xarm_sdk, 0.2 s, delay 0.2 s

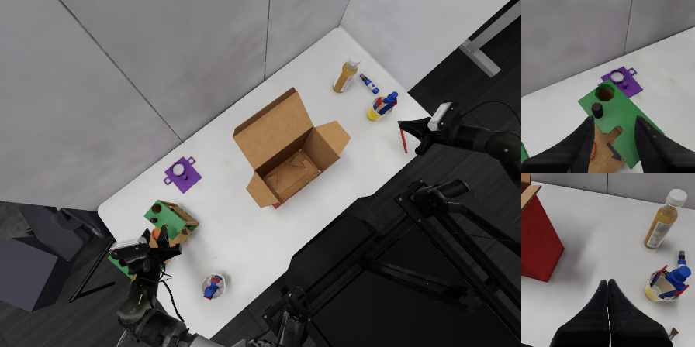R 241 -294 262, 74 20 -64, 26 -96 1, 0. L 434 423 245, 67 -33 -67, -44 -90 0, 37. Camera 280 197 948, 15 -13 -98, -62 -78 1
right.set_servo_cartesian([241.2, -294.0, 261.8, 179.3, -50.1, 15.7])
right.set_gripper_position(0)
left.set_servo_cartesian([434.0, 422.9, 244.6, 179.6, -48.3, -26.0])
left.set_gripper_position(314)

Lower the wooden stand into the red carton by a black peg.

right.set_servo_cartesian([241.2, -294.0, 261.6, 179.3, -50.1, 15.7])
left.set_servo_cartesian([438.9, 437.5, 249.4, 180.3, -50.9, -29.4])
left.set_gripper_position(305)
